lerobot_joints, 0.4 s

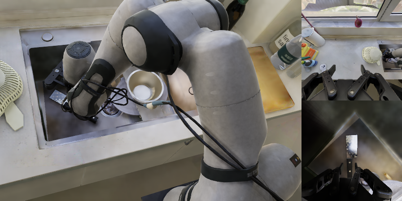R joints 14 56 5 -115 -26 169 -4, 490 -145 50, -1 -1 -100, 71 -70 0, 46. L joints 7 -63 5 -163 -2 128 11, 351 404 614, 48 -1 -88, -1 -100 1, 89. Camera 4 -8 1073, 37 -37 -85, -31 -92 26
{"right_j1.pos": 13.8, "right_j2.pos": 55.8, "right_j3.pos": 5.2, "right_j4.pos": -114.7, "right_j5.pos": -25.7, "right_j6.pos": 168.6, "right_j7.pos": -4.2, "right_grip.pos": 52, "left_j1.pos": 7.2, "left_j2.pos": -62.9, "left_j3.pos": 4.5, "left_j4.pos": -162.8, "left_j5.pos": -1.9, "left_j6.pos": 127.7, "left_j7.pos": 10.8, "left_grip.pos": 100}

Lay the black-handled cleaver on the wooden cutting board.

{"right_j1.pos": 13.4, "right_j2.pos": 55.8, "right_j3.pos": 5.3, "right_j4.pos": -115.2, "right_j5.pos": -25.5, "right_j6.pos": 169.5, "right_j7.pos": -4.7, "right_grip.pos": 52, "left_j1.pos": 7.2, "left_j2.pos": -62.9, "left_j3.pos": 4.5, "left_j4.pos": -162.8, "left_j5.pos": -1.9, "left_j6.pos": 127.7, "left_j7.pos": 10.8, "left_grip.pos": 100}
